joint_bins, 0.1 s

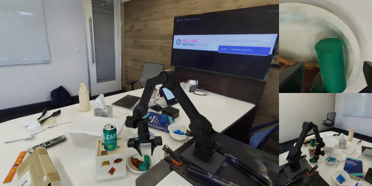R joints 12 133 61 -32 -3 62, 265 69 49, -25 0 -97, -74 -65 19, 54. Camera -179 566 636, 68 -65 -33, -68 -73 4

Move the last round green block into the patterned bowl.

128 129 127 129 128 128 159
